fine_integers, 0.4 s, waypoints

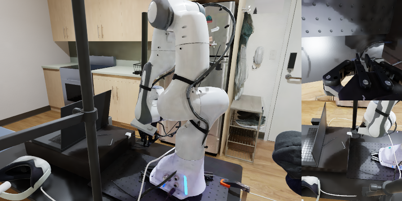R 287 -196 31, 19 -9 -98, 98 -6 20, 21. Camera -149 623 574, 43 -85 -30, -89 -45 0
28661,-19572,3140,21521,20069,1226,2076

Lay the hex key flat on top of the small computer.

28956,-20011,1648,21326,20098,1085,40
